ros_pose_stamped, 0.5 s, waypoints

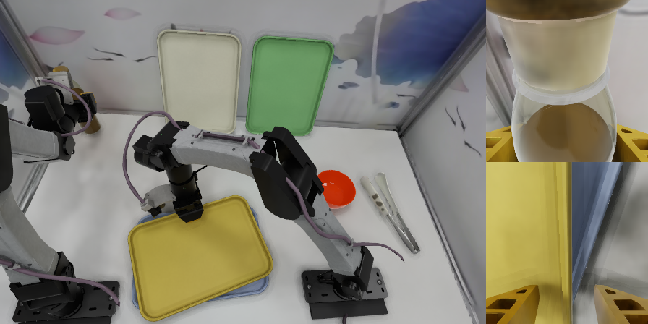R 197 61 32, -18 -8 -98, 94 29 -20, 38. L 501 383 135, 96 13 -25, 14 -99 0, 55. Camera -119 1 707, 57 -11 -82, -7 -99 9
right_pose: {position: {x: 0.1971, y: 0.0614, z: 0.0316}, orientation: {x: -0.588, y: -0.803, z: 0.085, w: 0.050}}
right_gripper: {position: 0.0377}
left_pose: {position: {x: 0.5014, y: 0.3826, z: 0.1354}, orientation: {x: -0.789, y: -0.055, z: -0.611, w: 0.042}}
left_gripper: {position: 0.0554}

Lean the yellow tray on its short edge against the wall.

right_pose: {position: {x: 0.1973, y: 0.0629, z: 0.0374}, orientation: {x: -0.588, y: -0.803, z: 0.083, w: 0.051}}
right_gripper: {position: 0.0000}
left_pose: {position: {x: 0.4868, y: 0.3816, z: 0.1764}, orientation: {x: -0.789, y: -0.059, z: -0.609, w: 0.044}}
left_gripper: {position: 0.0377}
